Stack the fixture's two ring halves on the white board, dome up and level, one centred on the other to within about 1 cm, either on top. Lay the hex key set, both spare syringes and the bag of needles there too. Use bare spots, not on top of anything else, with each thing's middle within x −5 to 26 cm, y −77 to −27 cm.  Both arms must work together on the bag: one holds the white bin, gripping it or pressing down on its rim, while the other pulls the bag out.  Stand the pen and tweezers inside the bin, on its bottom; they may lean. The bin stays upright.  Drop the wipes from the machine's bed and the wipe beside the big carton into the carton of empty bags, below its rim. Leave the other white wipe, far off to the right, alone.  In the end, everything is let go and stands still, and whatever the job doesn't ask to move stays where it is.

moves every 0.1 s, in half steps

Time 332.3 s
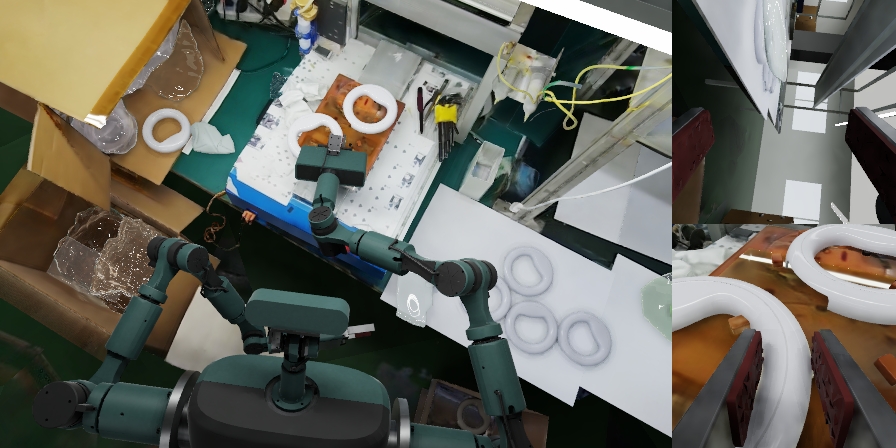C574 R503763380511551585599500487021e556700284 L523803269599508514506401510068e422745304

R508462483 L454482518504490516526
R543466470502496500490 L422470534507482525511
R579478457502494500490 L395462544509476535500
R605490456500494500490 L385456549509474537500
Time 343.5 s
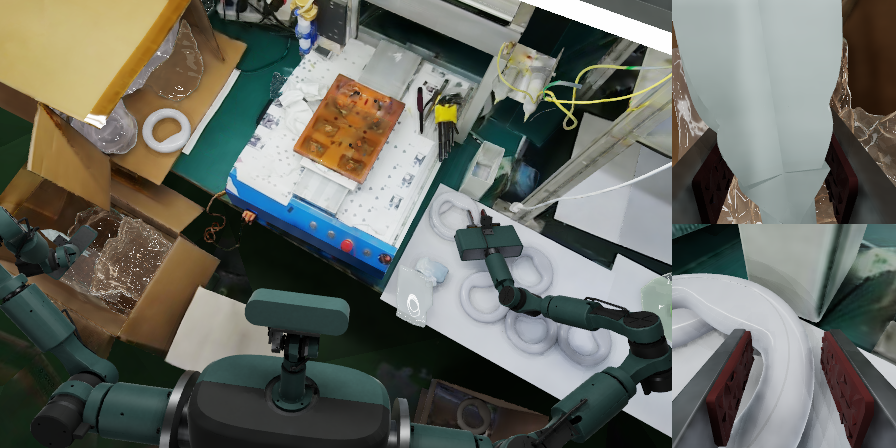C574 R598815350494549587600499508034e643724260 L312841330462588529558498581039e350704305

R502502500500500500506 L500500500500500500530
R500500500 L500500500500500500512
hold
hold
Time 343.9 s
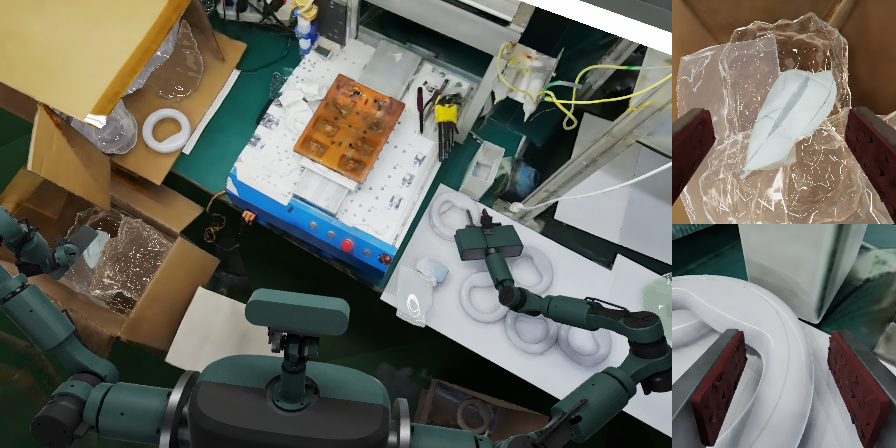C574 R598815350494549587600499508037e643724260 L312841330462588529558498581060e350704305

hold
R501476494 L517484492500506502526
R500452486 L534468483502512504526
R494414489502504500540 L557442474505520505512
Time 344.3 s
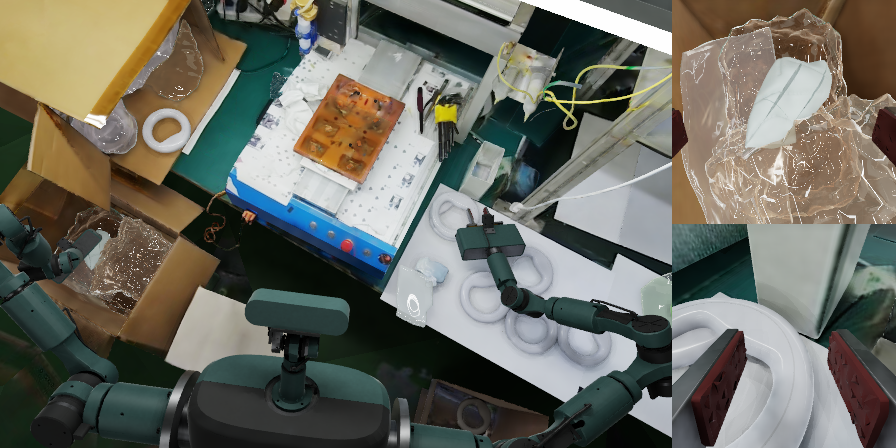C574 R597807349494549587600499508044e644718258 L318836327463587532564499577086e354700305

R487388492502506500540 L576424464507528505500
R477380497500508502526 L583418469509532505500
R472376504500512502508 L585416473511534507500
R466376517502512502500 L589414484513540506500e570450495
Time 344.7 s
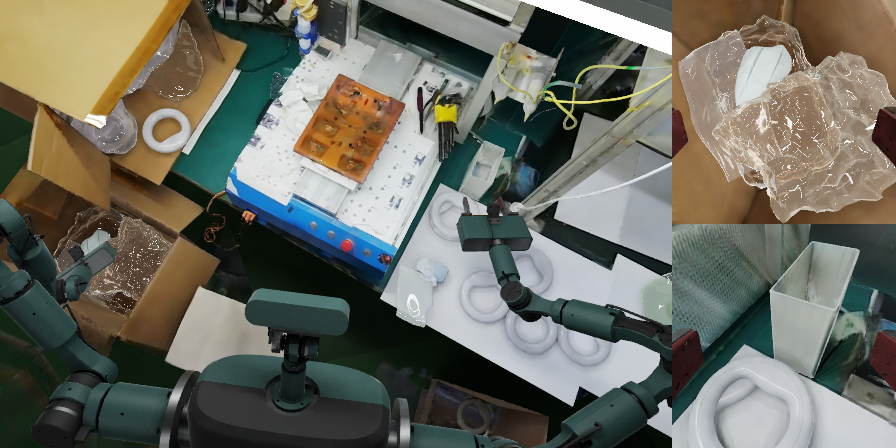C574 R594784348499548587600500501077e644704253 L334821320467583544579498561086e362689303

R463382525500510502500 L592414494513542504500e578452492
R454402552496510502500 L591416516517548504500
R448418577494510501500 L591418535518554502500
R442448594490506501500 L591422549520556499500e549458477
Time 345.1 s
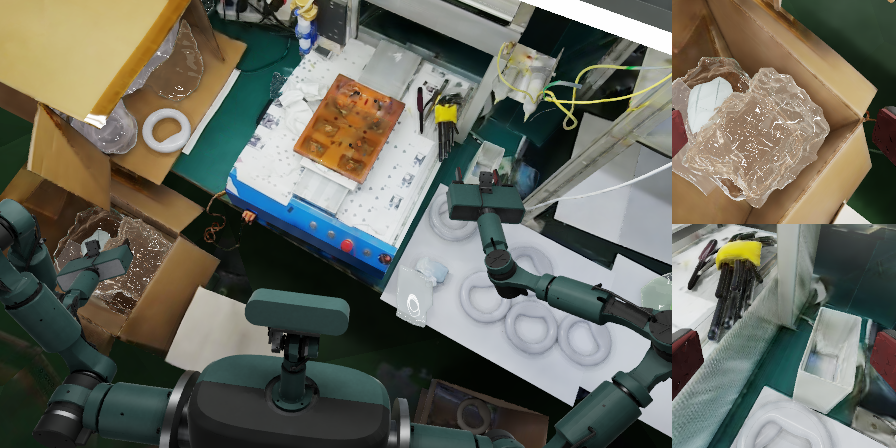C574 R585764359506551586600499493078e632690259 L354803322486577563596495528086e372678299

R443474604488506502500 L590424557522556499500e560466480
R452488593490504501500 L590428555520558499500
R458494580492502503500 L588426557520558499500
R471498558494502503500 L588428557520554499500
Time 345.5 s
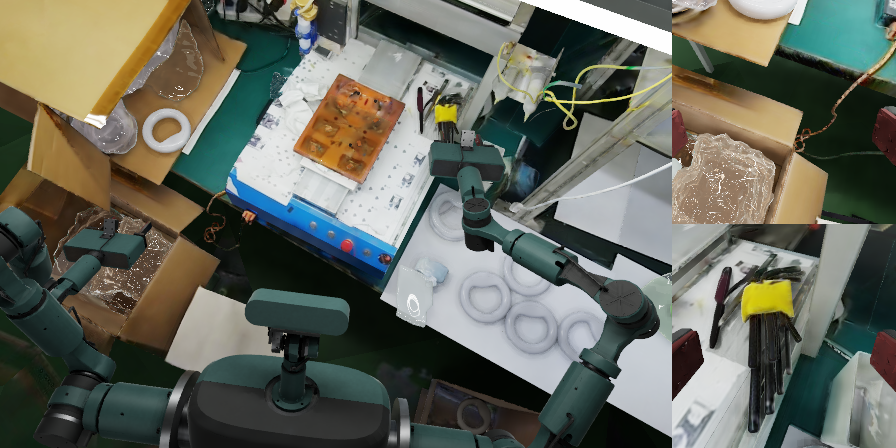C574 R574759381508558581599500490078e613686271 L376785336520565574598494479086e382669292

R477498539496502501500 L590430557518552500500e534470469
R488502518 L595438560514544500500e546474470
R495502505 L597446564510536501500
R500500500 L595454566506526501500
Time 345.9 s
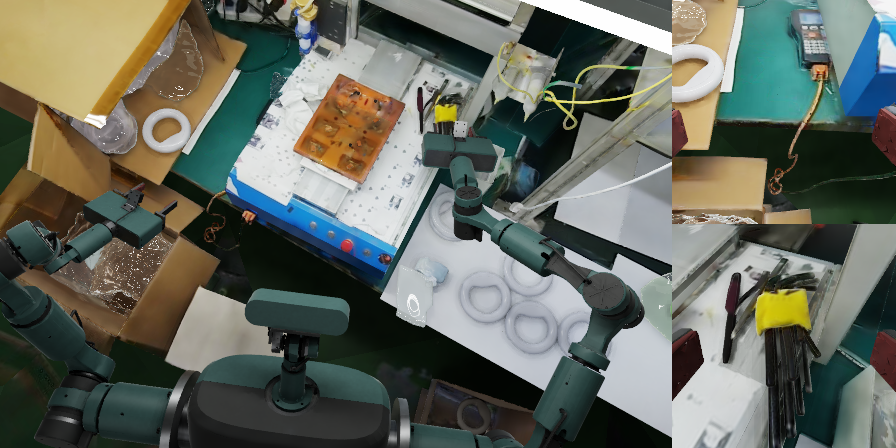C574 R572759385509559580599500489078e608687274 L397773350543558570586497450086e391663286

L598462568504522503500
L598468570502516504500e539492477
L598472570501510504500e532494480
L600476572497504504500
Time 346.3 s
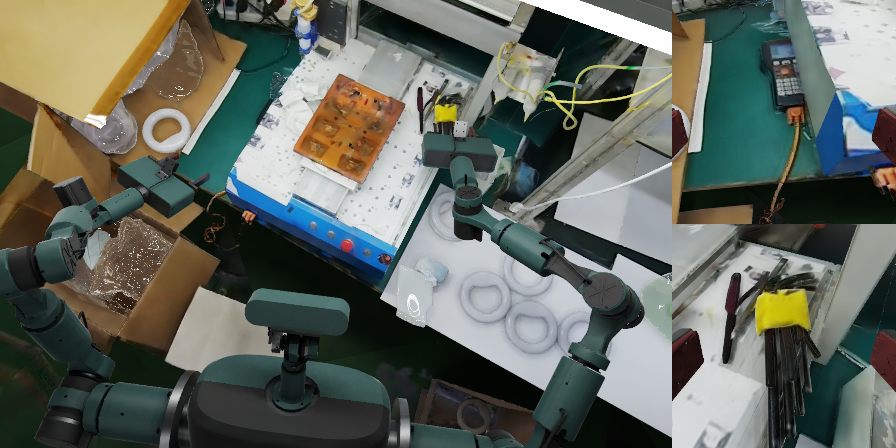C574 R572759385509559580599500489078e608687274 L419765366548558566581499442086e402663281

L600482572495500505500
L598486570495500507500
L598486572495500507500e535522508
L600486574495500507500e538532513
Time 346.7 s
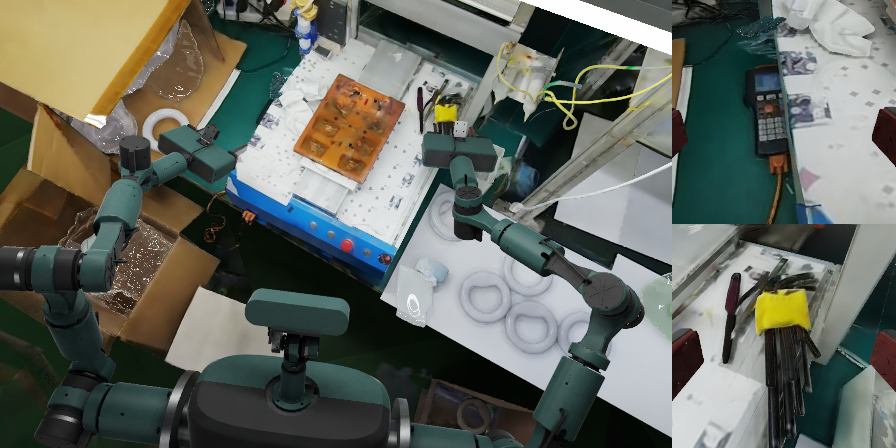C574 R572759385509559580599500489078e608687274 L441761382545563564582498443086e415668281

L598488572495498507500
L598490570495498507500
L596490570495500507500
L582494560495500507500
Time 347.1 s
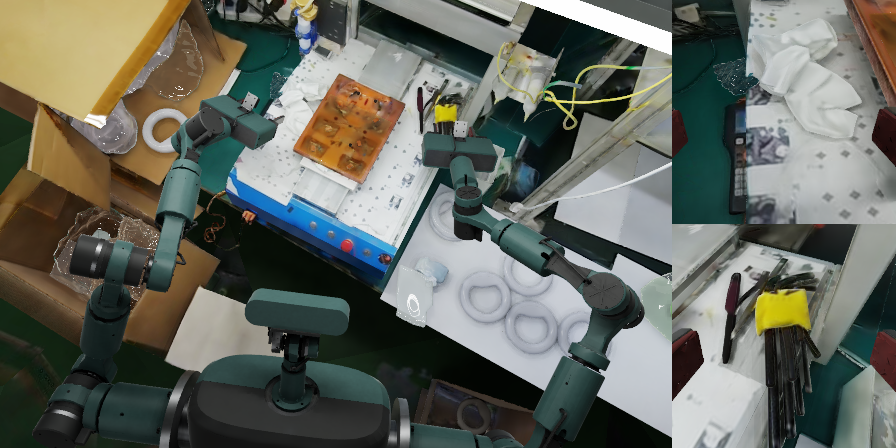C574 R572759385509559580599500489078e608687274 L462757397542566562584498445086e430682285

L571498549495500507500
L551498536e517556526
L533502524
L516502512
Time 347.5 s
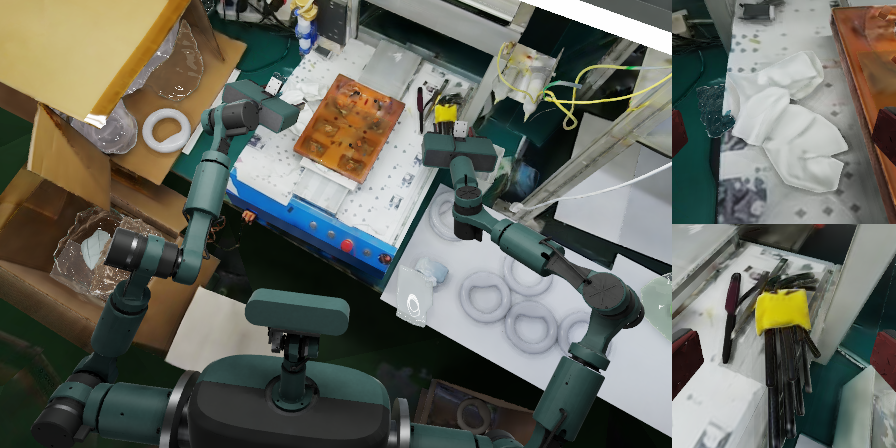C574 R572759385509559580599500489078e608687274 L472756404541568560584499445086e435693289

L502504502
hold
hold
hold
R503520520 L503516510
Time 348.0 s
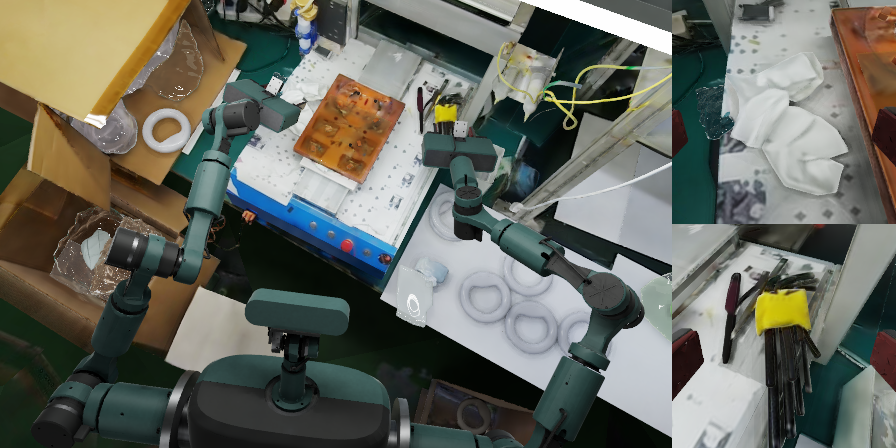C574 R572759385509559580599500489078e608687274 L473756405541568560584499445086e435694289

R505540538 L507530521500504500500
R508558547 L510556533502508500500
R507570554 L512574543504510498500
R505562538 L510576533502506498500
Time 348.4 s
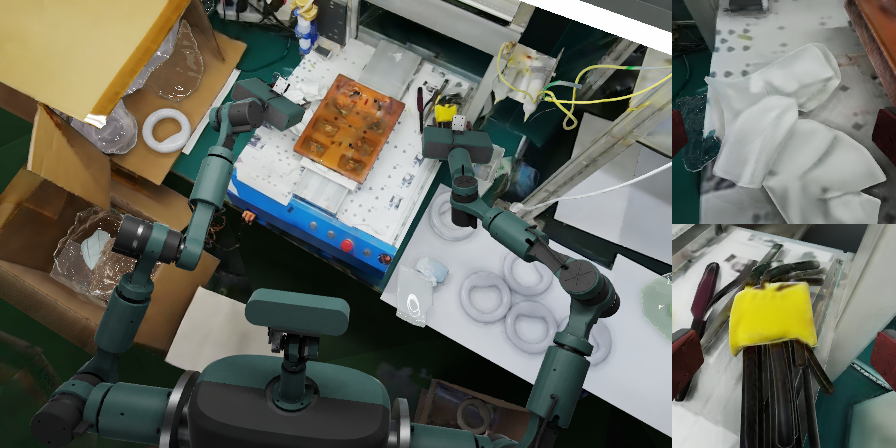C574 R574772395509559580599500489078e605698281 L475768412545567559580499440086e432706298

R501546520 L505568522500502498500
R497524506500500500462 L506552511
R500506500500500500462 L503538506
R500500500500500500477 L501516504500502502460
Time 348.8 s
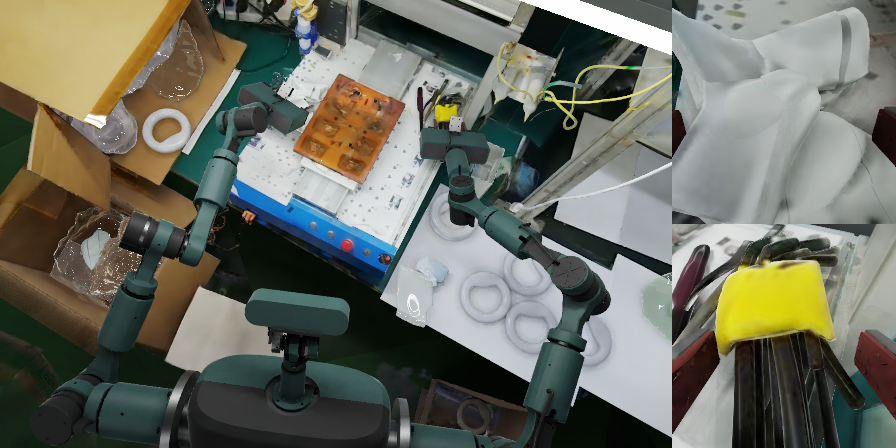C574 R574777397509559580599500489062e603702283 L477777415546566559580498440086e430715301

R500500500500500500478 L500506500500500500460
R500500500500500500478 L498502500500500500460
R500500500500500500478 L500502500500500502460
L500502498500500500460
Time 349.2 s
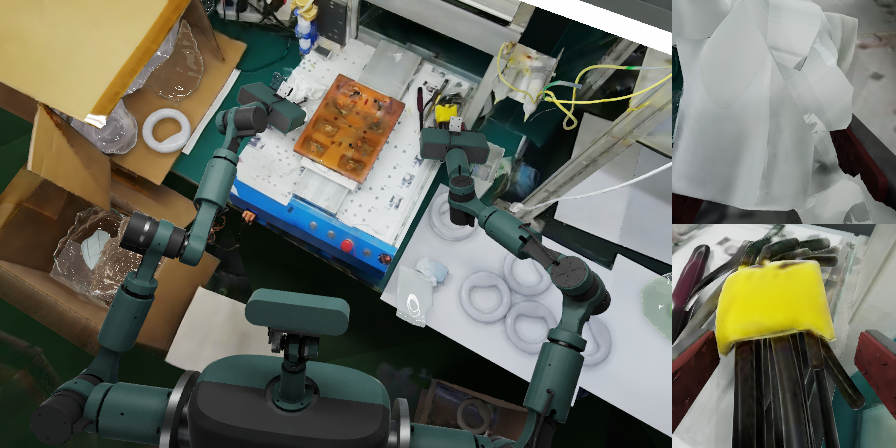C574 R574777397509559580599500489062e603702283 L477777415546566560580499440042e430716302

L498502498500500500460
L500500500500500500460
L500500500500500500460
hold
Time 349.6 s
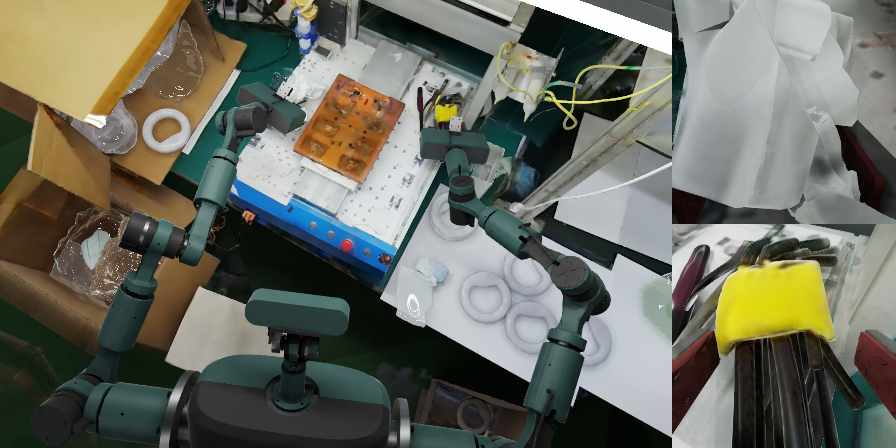C574 R574777397509559580599500489062e603702283 L476777415546566560580499440041e430715302

hold
hold
hold
hold
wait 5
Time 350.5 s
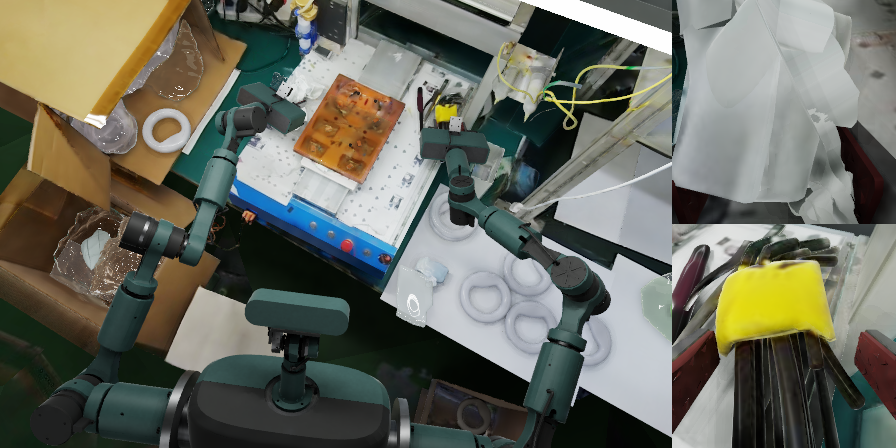C574 R574777397509559580599500489062e603702283 L476777415546566560580499440041e430715302

hold
hold
hold
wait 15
R493480489 L495476495
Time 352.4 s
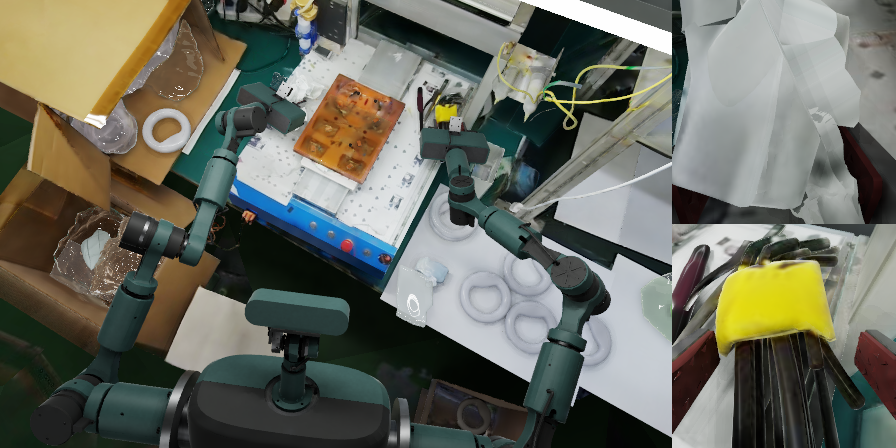C574 R574776396509559580599500489062e604701282 L476777415546566559580498440041e430713301

R485460480 L491450489
R469456446 L476424469
R456458413 L461404449
R458468395500504500490 L448408428
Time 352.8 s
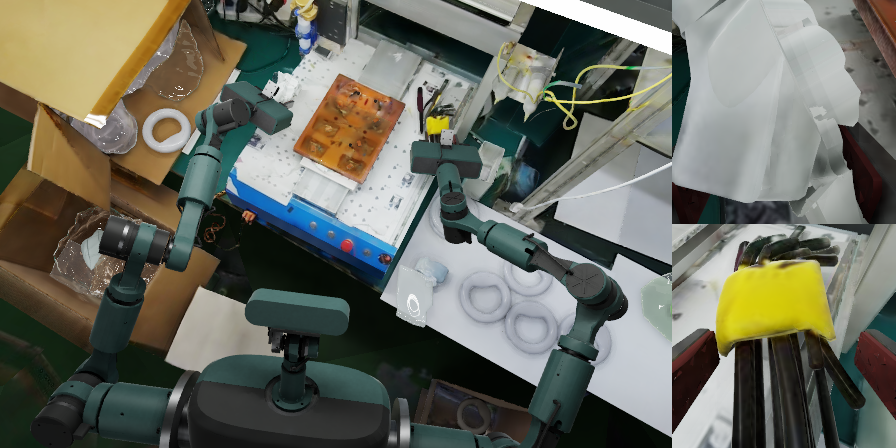C574 R566769385508560580599500490062e605693278 L470765408545567559580499440040e430697295

R463474388500508500490 L438426413
R499492385500520498490 L429446406498494498490
R531506385502530498490 L423460405498488500490e456396427
R552514390502538498490 L421484407496482501490e462416428
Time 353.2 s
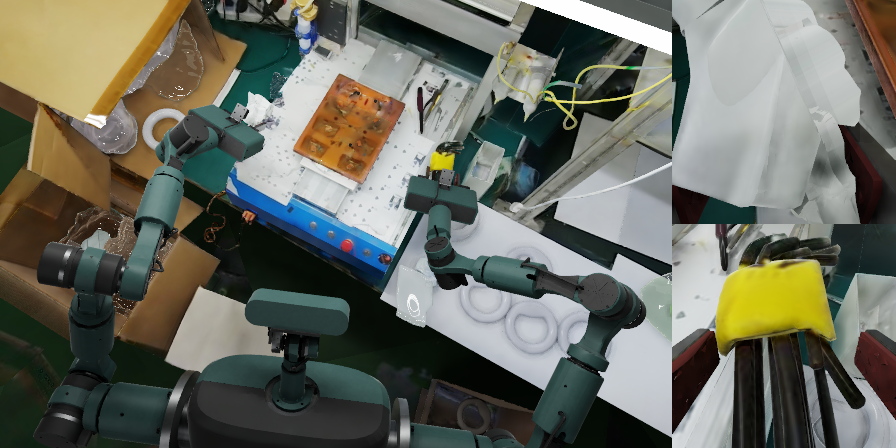C574 R568768356524560577595500470062e605684273 L452755385541569560583499445040e424671278

R563520393502542498490 L416502410492476501490
R567526396502542498490 L414518412490470503490
R565530399500540498490 L412526415491466505490
R570550414500538498490 L412532417488466504490e499474450
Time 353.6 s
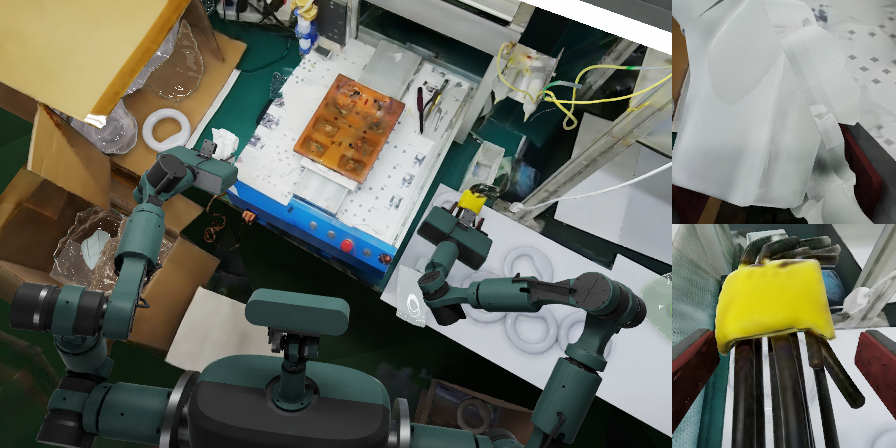C574 R583774334548559565581500441062e603685275 L433761365525575561594498465040e424662264

R574568430500536498490 L413534419488468504490e492478457
R571588454500530498490 L413538421490468503490
R569600473500524498490 L411544421490466501490
R562602484498520498490 L410548425490464501490
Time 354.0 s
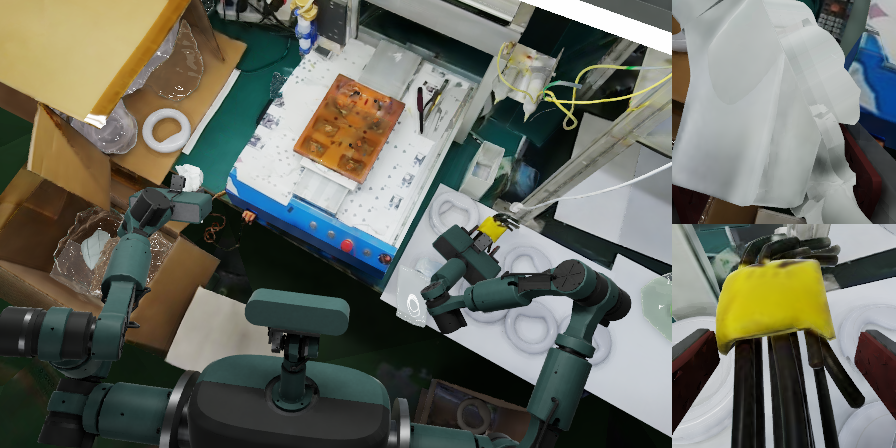C574 R597791325561558554567499426062e603696280 L416770349510580559599498486040e423659258

R557602491498518498490 L410552429492464501490
R537588493500510500490 L413560433492462499490e434482535
R518574496500504500490 L413564435492460497490
R508554499 L411570437492460497490
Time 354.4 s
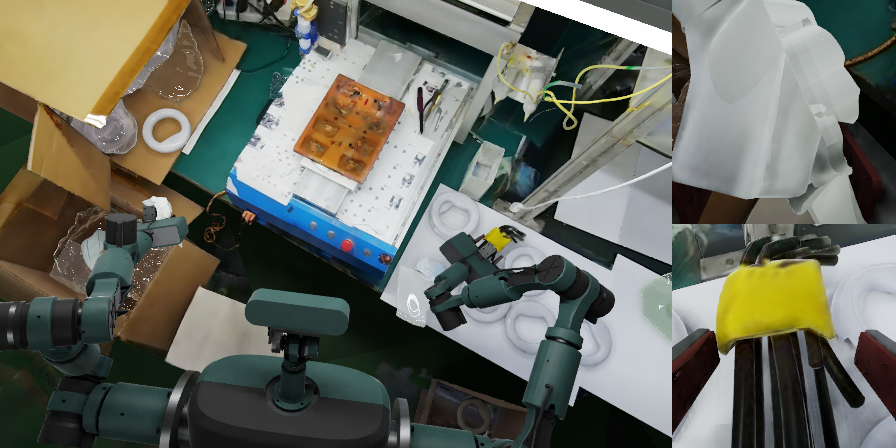C574 R606812324566558548560499420062e603711285 L393784333492584553598498518040e420660265

R502540500 L408570443494460499490
R500520500 L410576445494462499490
L410578447494462499490
L409582453494464499490e490584606
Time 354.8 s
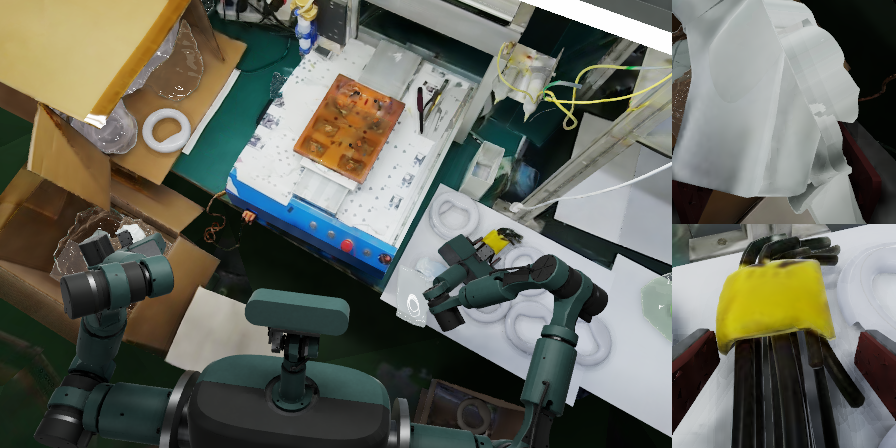C574 R606816324566558548560499420062e602715286 L376798322480586546590498543040e430674279

L408586462494464499490e464588612
L408592476494466497490
L408596488496470497490
L413600501496472499490
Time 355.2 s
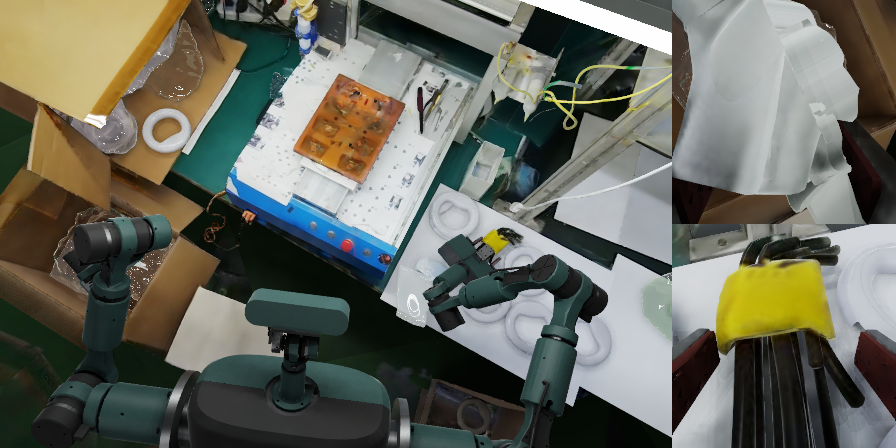C574 R606816324566558548560499420062e602715286 L354820318471588537576498565040e418696303

L415598513496476499490
L427586516496480497490e412564550
L438574516496484499490e414548535
L457552514498488498490
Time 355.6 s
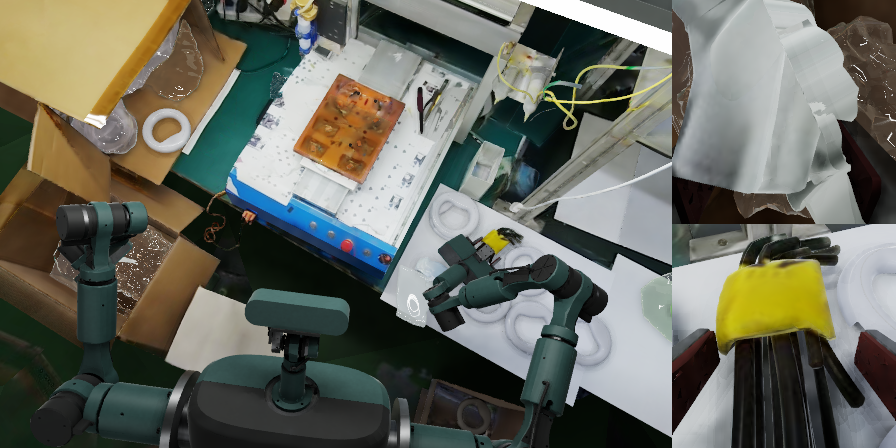C574 R606816324566558548560499420062e602715286 L339836323467589530567499575040e403710313

L471536508500490498490
L484518504
L496504501
hold
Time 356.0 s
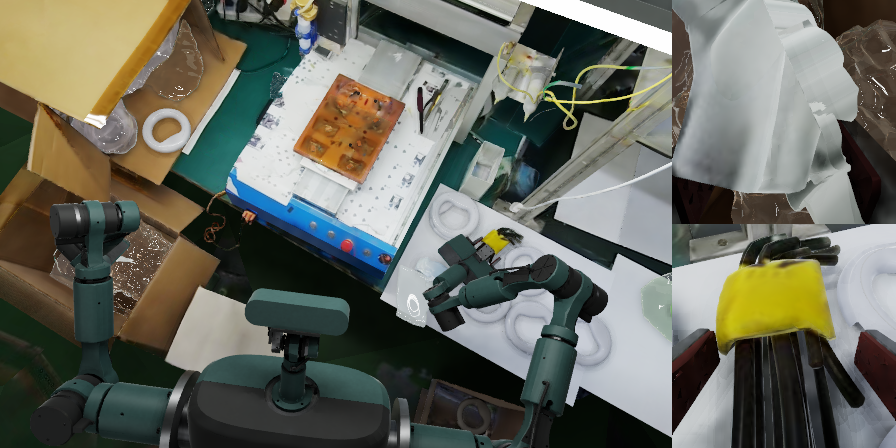C574 R606816324566558548560499420062e602715286 L337840323467590529564499576040e398713314

hold
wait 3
R500500500500500500514 L500500500500500500540
R500498500500500500510 L500500500500500500540
L500500500500500500539
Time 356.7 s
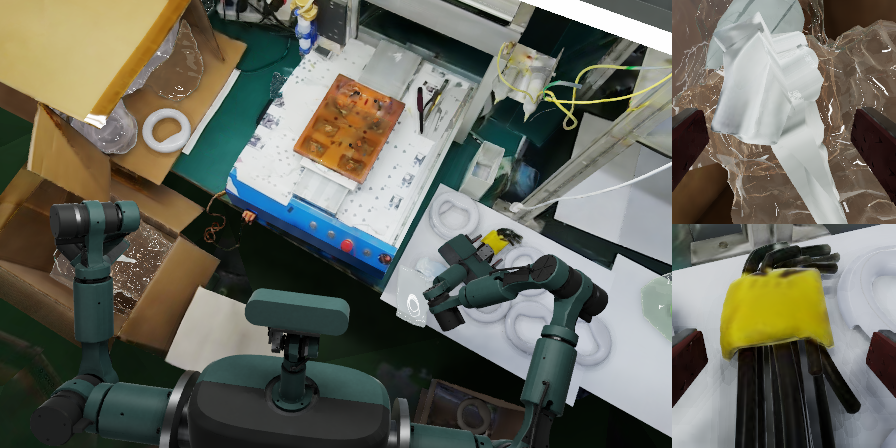C574 R606815324566558548560499420074e602715286 L336840323467590529564499577066e398713314

L500500500500500500520
hold
hold
hold
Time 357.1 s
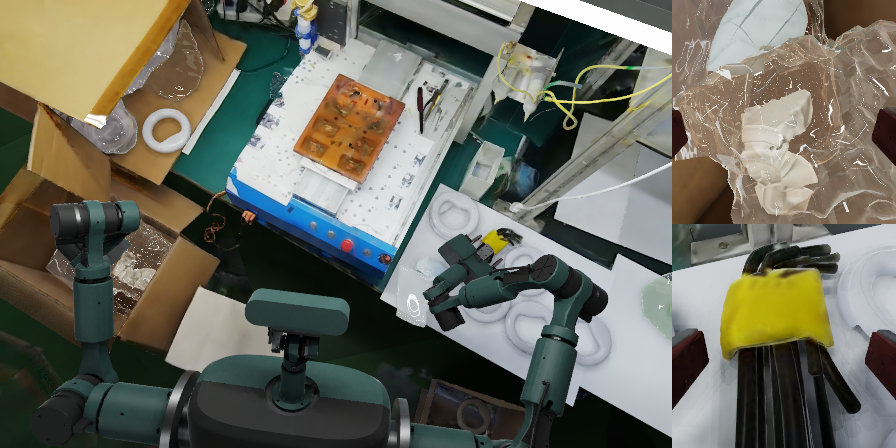C574 R606815324566558548560499420073e602714286 L336840323467590529564499577086e399713314

hold
R493478495 L504478498502500504500
R484454488 L507454495505500505500
R471420494500492500500 L515420494507502509500
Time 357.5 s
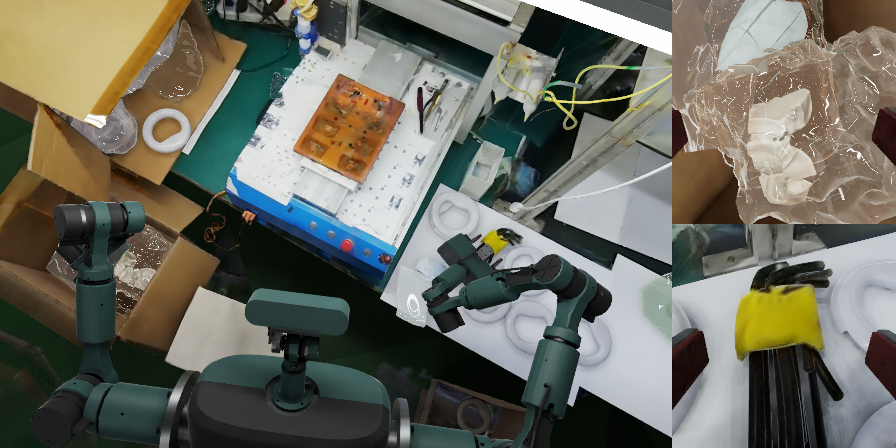C574 R605810323566558548560499420073e602711286 L338836322465589530564499577086e402710313

R460396499500482500500 L519394491512502515500
R451388514498468502460 L521386491514500514500
R447388529499456504460 L521384491512500515500e559412440
R447392541501454504473 L519398493512500513500e545418440
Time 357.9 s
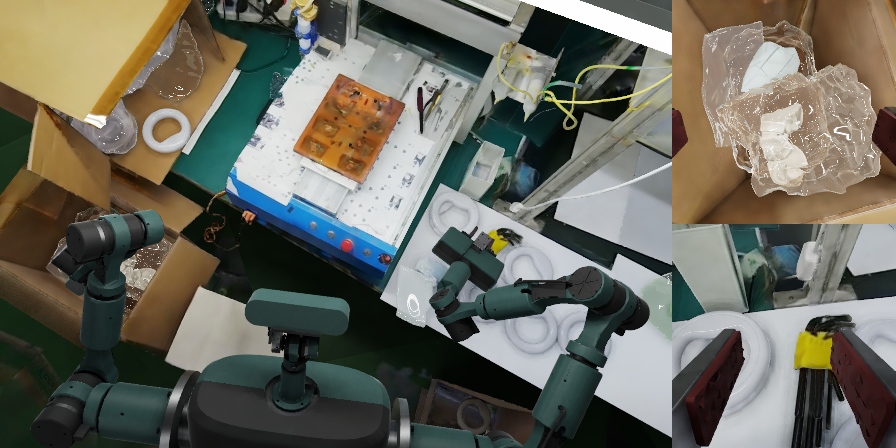C574 R592784327549560564580498440037e607689275 L342810319456581538564499577086e418693302

R444396548498456502491 L515414494511500511500
R440416568499460504495 L510438497507500507500
R441436588499464504500 L508456499505500505500
R445464604496470502500 L504478499
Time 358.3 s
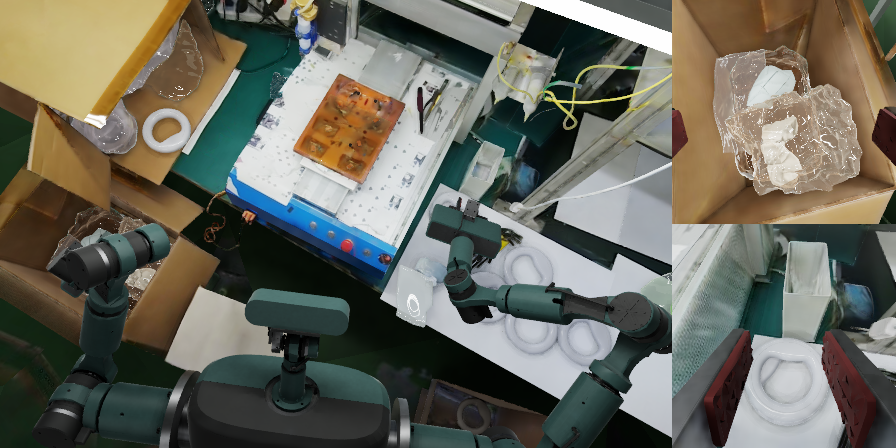C574 R580769341528562574594499465031e613679265 L344798318451577542564499577086e424684293

R450486611496478502500 L500494500
R450496611496480502500 L500500500
R450504611494482503500
R450506613494482503500
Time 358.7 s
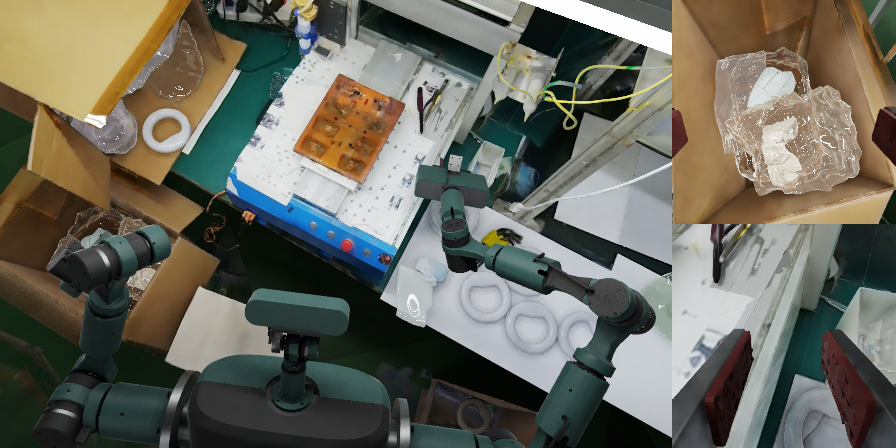C574 R570767366516564575598499480031e608682271 L344797318451576542564499577086e425684292

R448504614496482502500
R458504598496486501500
R462506584496488502500
R472504560498492502500
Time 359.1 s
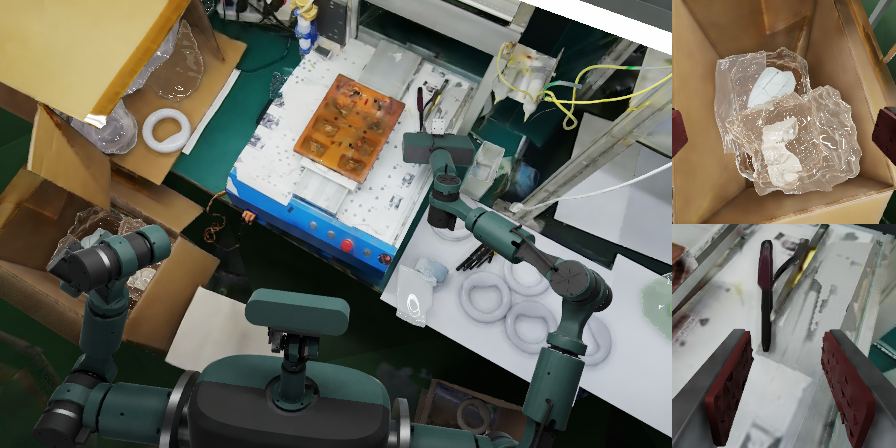C574 R561767389506567574600499493031e598691280 L344797318451576542564499577086e425684292

R481504539498494502500
R490502517
R499500504
hold
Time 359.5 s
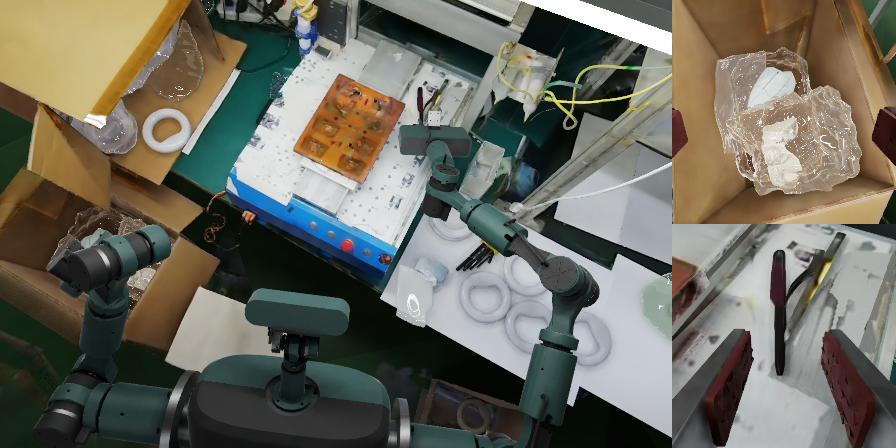C574 R559768393503567574600500495031e595694282 L344797318451576542564499577086e425684292

hold
hold
R497518506
R496536513
R496548517500502500500
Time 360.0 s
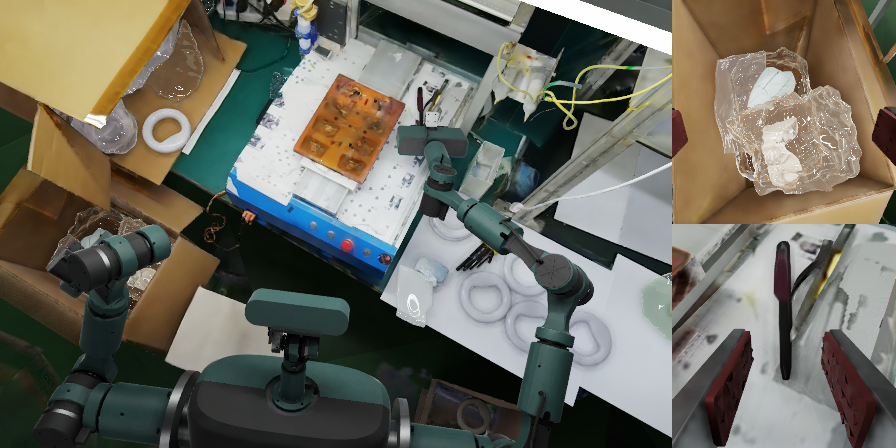C574 R558771394503567574600501495031e594696284 L344797318451576542564499577086e425684292

R496556519
R498548512
R499534506
R500516502500500500469
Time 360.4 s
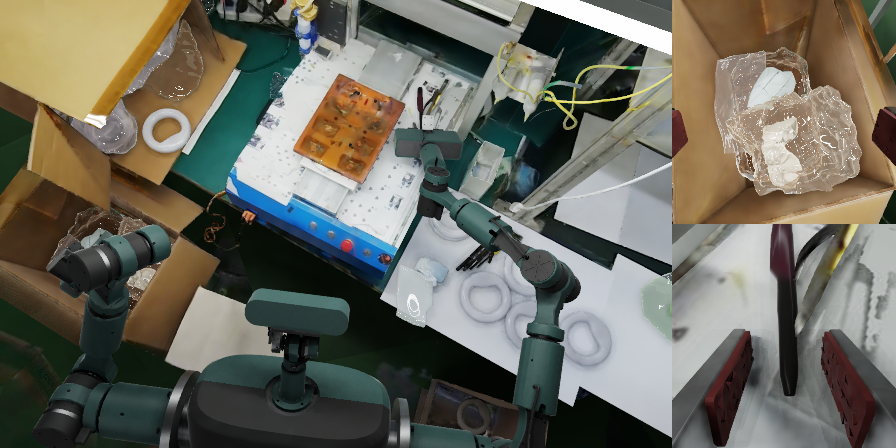C574 R557780398503567574600501495023e592703287 L344797318451576542564499577086e425684292

R498504500500500500469
R500502500500500500485
R500500500500500500495
hold
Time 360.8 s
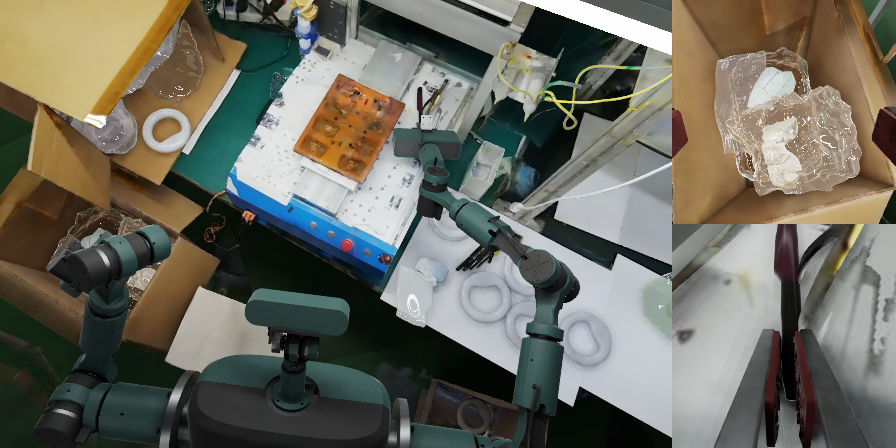C574 R557780398503567575600501495005e592703287 L344797318451576542564499577086e425684292

hold
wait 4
R499478490
R495456480500502500496
R490448469502514512497
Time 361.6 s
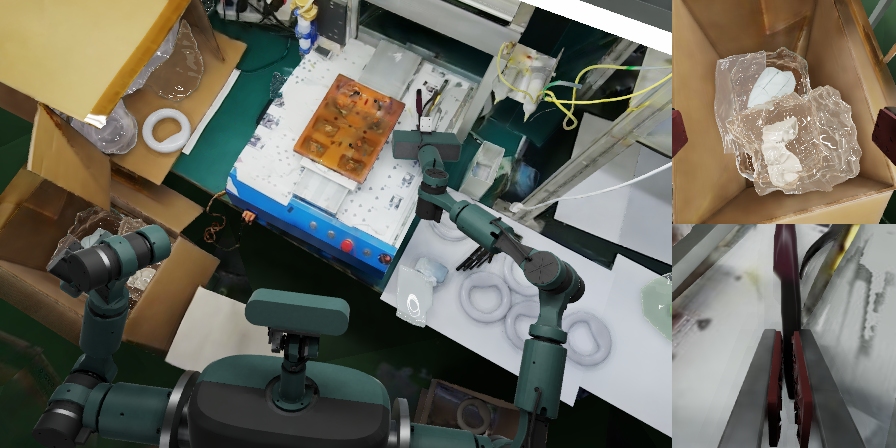C574 R556776394504567574600503492004e592699285 L344797318451576542564499577086e425684292

R493448461503526522497
R498456452504536532497
R499462448507544539497
R499464448507546539497
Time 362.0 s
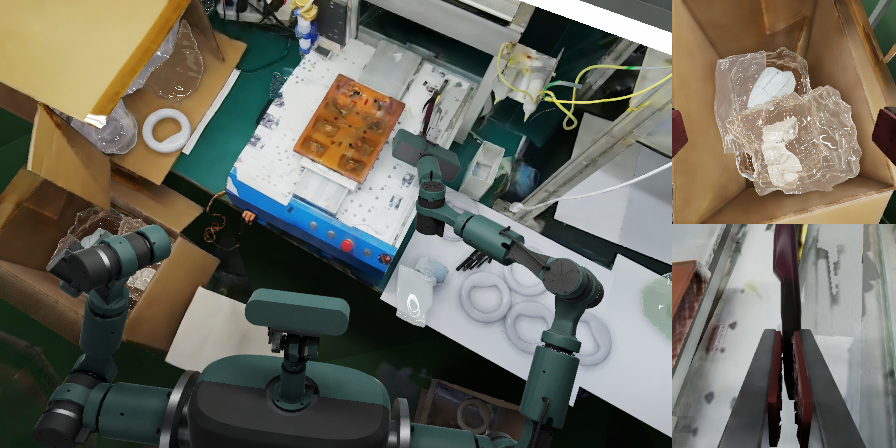C574 R555768383509567574588529463004e596691280 L344797318451576542564499577086e425684292

R497464446505546540497
R501464447507548541497
R506466451508548545497
R523470459508552549497
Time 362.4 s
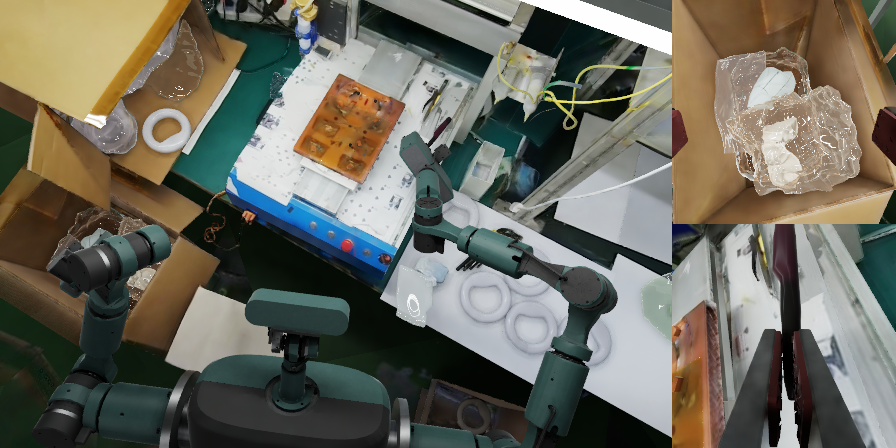C574 R557760372514567573553557437004e600685276 L344797318451576542564499577086e425684292

R538470465511558555497
R553474475516562558497
R566478483516564560497
R569478485516564562497
